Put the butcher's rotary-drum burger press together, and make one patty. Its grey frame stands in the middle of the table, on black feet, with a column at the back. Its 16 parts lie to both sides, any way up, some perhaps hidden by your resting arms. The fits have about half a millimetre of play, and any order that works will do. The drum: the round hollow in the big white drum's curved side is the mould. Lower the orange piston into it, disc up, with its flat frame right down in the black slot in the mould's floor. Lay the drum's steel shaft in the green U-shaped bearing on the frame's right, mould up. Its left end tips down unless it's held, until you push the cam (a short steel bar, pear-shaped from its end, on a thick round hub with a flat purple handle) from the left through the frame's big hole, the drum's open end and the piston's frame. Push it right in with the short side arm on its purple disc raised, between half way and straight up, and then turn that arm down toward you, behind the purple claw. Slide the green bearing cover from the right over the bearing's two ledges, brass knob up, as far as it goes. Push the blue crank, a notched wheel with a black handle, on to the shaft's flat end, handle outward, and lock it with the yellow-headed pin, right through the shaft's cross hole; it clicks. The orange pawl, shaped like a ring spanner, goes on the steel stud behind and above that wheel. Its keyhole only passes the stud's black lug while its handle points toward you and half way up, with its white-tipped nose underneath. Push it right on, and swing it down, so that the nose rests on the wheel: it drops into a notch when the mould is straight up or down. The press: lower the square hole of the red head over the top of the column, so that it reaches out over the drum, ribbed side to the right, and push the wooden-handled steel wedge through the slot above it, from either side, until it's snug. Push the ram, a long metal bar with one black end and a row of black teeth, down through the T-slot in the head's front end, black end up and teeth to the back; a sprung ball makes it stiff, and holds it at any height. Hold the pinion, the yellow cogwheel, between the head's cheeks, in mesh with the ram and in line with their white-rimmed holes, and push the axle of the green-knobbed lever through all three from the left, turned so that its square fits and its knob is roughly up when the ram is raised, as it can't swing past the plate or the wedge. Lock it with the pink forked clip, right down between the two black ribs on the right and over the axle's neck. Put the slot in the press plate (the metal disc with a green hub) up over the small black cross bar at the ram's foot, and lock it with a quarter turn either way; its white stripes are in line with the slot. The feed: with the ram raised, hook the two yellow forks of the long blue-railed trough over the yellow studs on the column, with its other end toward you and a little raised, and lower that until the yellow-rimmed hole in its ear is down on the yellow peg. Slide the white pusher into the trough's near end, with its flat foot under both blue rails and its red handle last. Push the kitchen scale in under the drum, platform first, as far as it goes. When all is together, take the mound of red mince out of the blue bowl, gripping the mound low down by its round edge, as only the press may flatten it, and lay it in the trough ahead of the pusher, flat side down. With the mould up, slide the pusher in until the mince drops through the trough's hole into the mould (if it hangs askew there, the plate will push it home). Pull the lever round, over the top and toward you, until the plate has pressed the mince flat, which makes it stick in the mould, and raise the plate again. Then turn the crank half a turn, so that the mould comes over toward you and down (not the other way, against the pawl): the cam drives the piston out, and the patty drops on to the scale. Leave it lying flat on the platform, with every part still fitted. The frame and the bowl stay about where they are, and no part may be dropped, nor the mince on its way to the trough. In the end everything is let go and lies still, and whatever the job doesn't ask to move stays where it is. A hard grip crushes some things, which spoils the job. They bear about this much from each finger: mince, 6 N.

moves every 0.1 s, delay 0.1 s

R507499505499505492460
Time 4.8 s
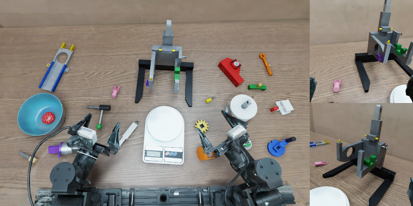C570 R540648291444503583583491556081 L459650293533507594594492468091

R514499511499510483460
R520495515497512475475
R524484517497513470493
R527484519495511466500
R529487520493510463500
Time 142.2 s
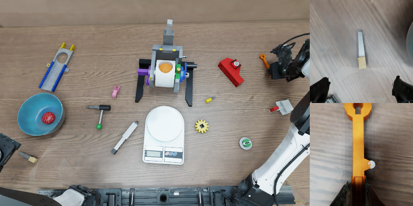C570 R622695360491590543598501518013 L380667267478597512546499589063

R501463506505499498490
R502466508506499498490
R501468506506499498490
R501469506506499498490
R501470505506499498490
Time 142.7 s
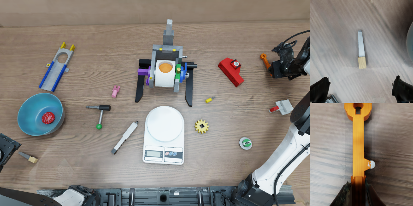C570 R622693360491590543598502518013 L380667267478597512546499589063

R501471505506500498490
R501476505505500498490
R500486503503500499490
R499498501
R498505500
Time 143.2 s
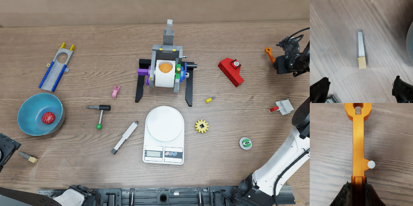C570 R623685362493588548598498518013 L380667267478597512546499589063

R498505500
R498505500
R498505500
R499505500
R499505499
R500505499
R500505499
R499505499
R500505499
R489498501501506509490
R478491504502512516490
R465485504503517524490
R455479503503519529490
R447470501502521533490
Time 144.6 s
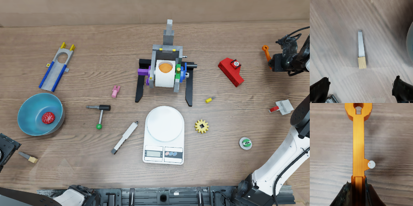C570 R615685363484585550599516505013 L380667267478597512546499589063

R444460501503522535490
R440455499501522538490
R438456495499521540490
R438459491495520541490
R437461488492518542490
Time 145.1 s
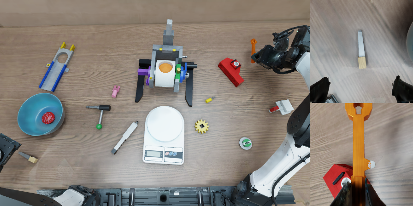C570 R592672364463572558580557481013 L380667267478597512546499589063

R438463483488517543490
R439463480486515543490
R440464475483513542490
R440465473481511541490
R440466469479509540490
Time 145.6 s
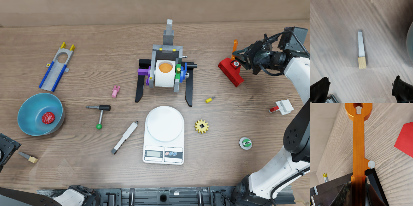C570 R568661358440557557538582458013 L380667267478597512546499589063

R441468467477507539490
R443471465476504536490
R446473464476503533490
R452479468479501526490
R458484472481501520490
